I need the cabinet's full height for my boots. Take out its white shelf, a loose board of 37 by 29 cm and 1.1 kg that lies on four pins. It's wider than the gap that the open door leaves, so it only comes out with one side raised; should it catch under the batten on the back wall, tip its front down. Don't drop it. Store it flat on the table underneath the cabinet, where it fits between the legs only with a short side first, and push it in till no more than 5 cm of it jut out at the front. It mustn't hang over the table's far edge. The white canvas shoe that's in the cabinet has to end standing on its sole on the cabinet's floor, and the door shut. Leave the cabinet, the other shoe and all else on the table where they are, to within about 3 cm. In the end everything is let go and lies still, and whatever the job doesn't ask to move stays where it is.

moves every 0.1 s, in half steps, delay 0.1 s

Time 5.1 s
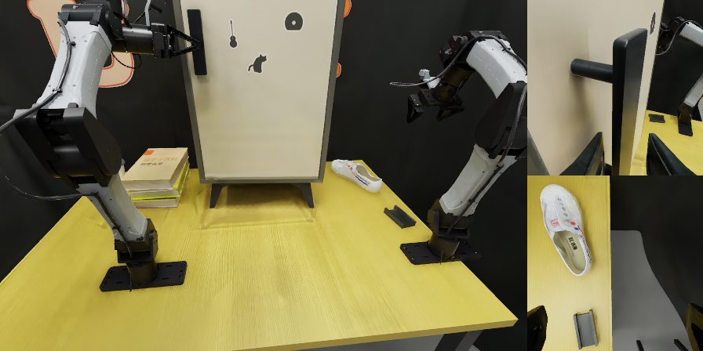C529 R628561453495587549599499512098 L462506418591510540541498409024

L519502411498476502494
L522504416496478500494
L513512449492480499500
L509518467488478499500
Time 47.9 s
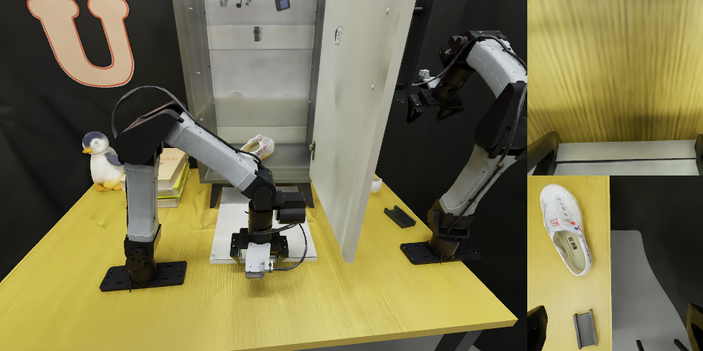C529 R628561453495587549599499512098 L498637372494600507400494497096

L503484593523502494500
L502484601524502496500
L502484605526502497500
L505486593522502496500
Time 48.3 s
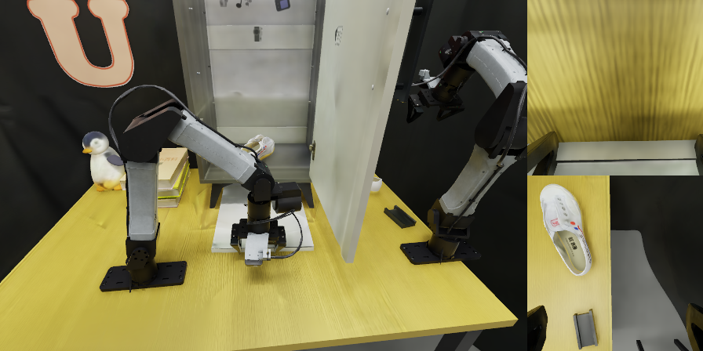C529 R628561453495587549599499512098 L497636383495599510400496497096

L506486601526500497500
L508486607526500499500
L509486595524500498500
L510486601526498499500
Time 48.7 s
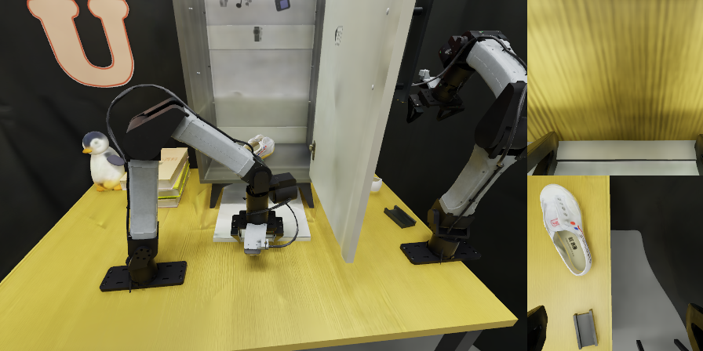C529 R628561453495587549599499512098 L496637394496599514400496497096

L512484600524496498500
L514482600524494498500
L512482584522496498500
L509482575522494500500
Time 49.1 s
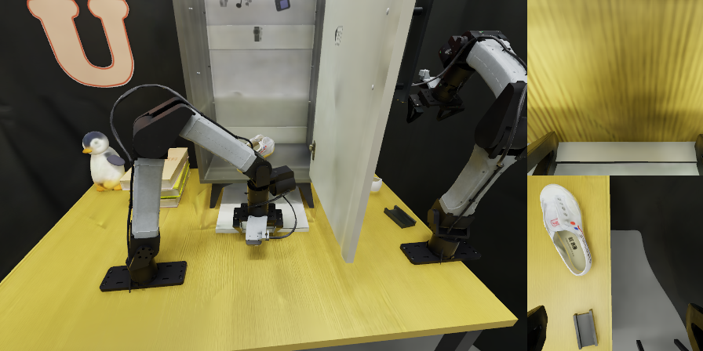C529 R628561453495587549599499512098 L496637403496598518400497496096

L509484569520494500500
L511484571520494498500
L507484569520494498500
L508484565520494498500
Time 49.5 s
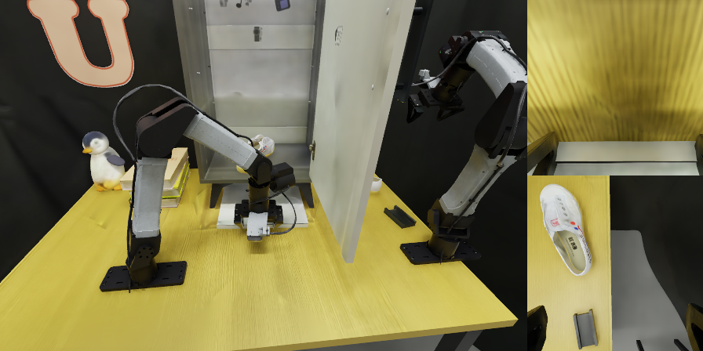C529 R628561453495587549599499512098 L497637407496598520400497496096

L508484563520494500500
L508484561520492500500
L506484563520492500500
L504484559518492500500
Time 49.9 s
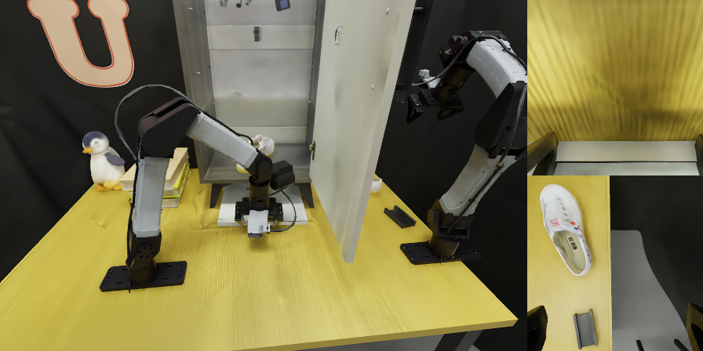C529 R628561453495587549599499512098 L497637410496598521400497496096

L505484555518492500500
L505484549518492500500
L506484545516492498500
L506484545516492498500
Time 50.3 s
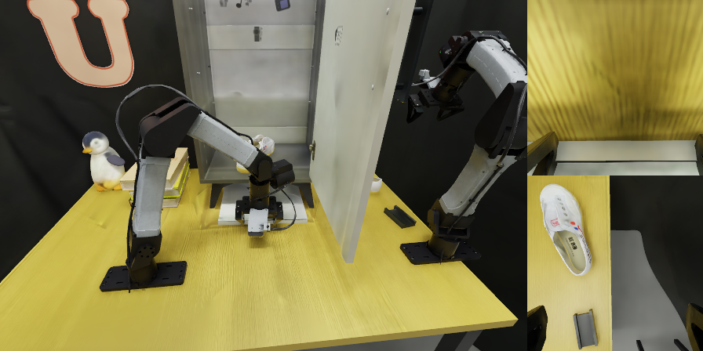C529 R628561453495587549599499512098 L497637411496598522400496496096

L506484545516492498500
L504484539516494500500
L505484533514494499500
L503486526510496499500
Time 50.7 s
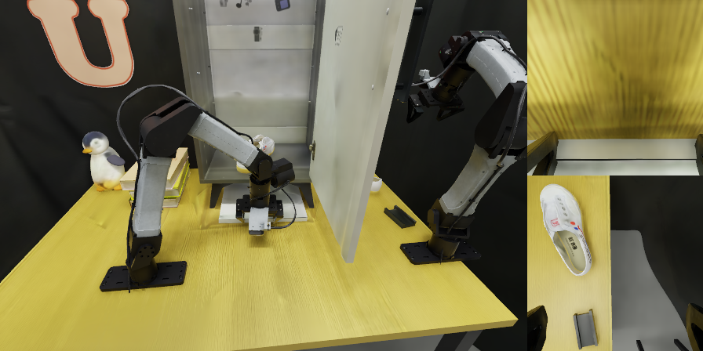C529 R628561453495587549599499512098 L497636414495597526400496494096

L504490518508496499500
L503492508
L504496502
L504498498
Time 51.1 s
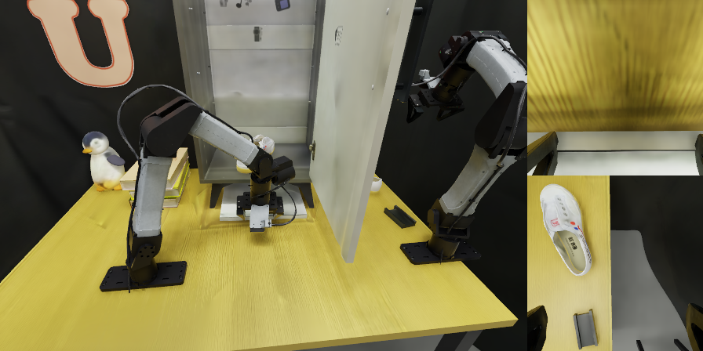C529 R628561453495587549599499512098 L497635417494596529400496493096

L502498498
L502498498
L502498498
hold
L502498496
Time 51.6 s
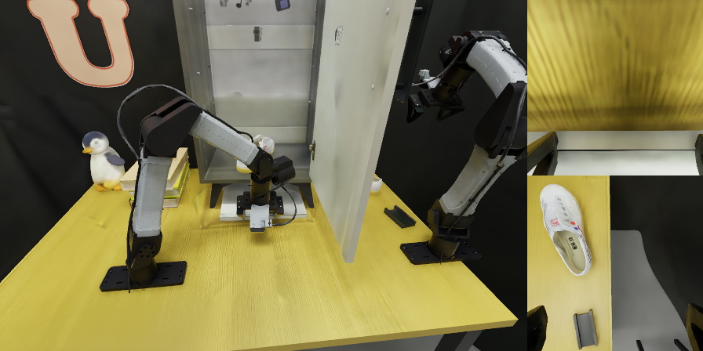C529 R628561453495587549599499512098 L497635417494595529400497492096

L502500496
hold
hold
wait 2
R478496480506488503488 L502500504
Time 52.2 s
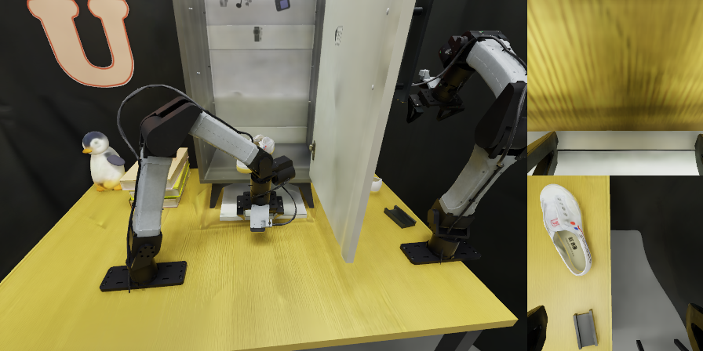C529 R628561453495587549599499512098 L497635417494595529400497492096

R456492459509478507488 L501500510
R452492457511476507494 L501500510
R438486452515470510488 L501500510
R431492449515466512488 L499502508
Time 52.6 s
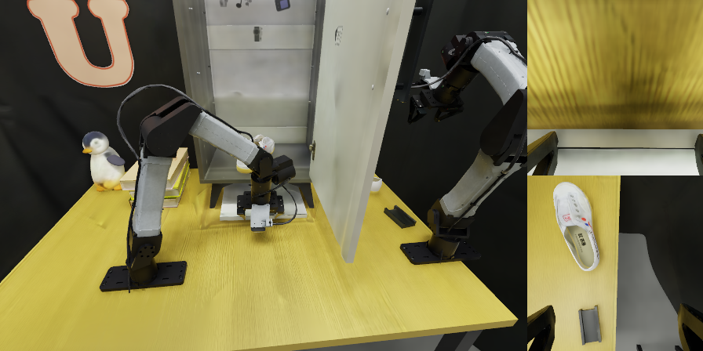C529 R623560447489585552598500519080 L498635418495595530400497492096

R440496458511468511495 L499502506
R438492456513468511488 L497504506
R430494451513464513488 L497504506
R438496456511468511494 L496504504
